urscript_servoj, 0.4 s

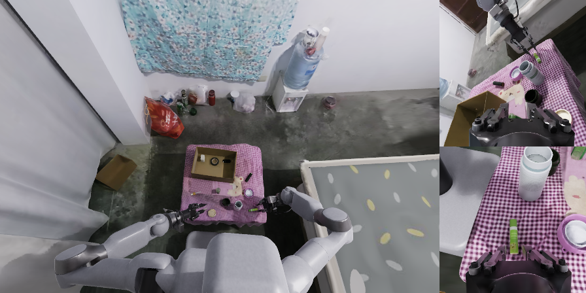R joints 3 40 -90 70 25 18 -38, 365 -236 16, -13 48 -87, 97 26 0, 26. L joints 64 -16 20 -120 10 -4 3, 317 97 205, 45 -71 -54, -77 0 -64, 28. Camera 78 26 1446, 46 1 -89, 7 -100 2
servoj([0.0591, 0.6980, -1.5716, 1.2234, 0.4326, 0.3127, -0.6654]) # right
rq_move(178) # right
servoj([1.1097, -0.2824, 0.3475, -2.0985, 0.1776, -0.0713, 0.0557]) # left
rq_move(174) # left

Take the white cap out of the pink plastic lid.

servoj([0.1484, 0.6821, -1.5702, 1.3327, 0.4057, 0.1561, -0.6984]) # right
rq_move(168) # right
rq_move(170) # left
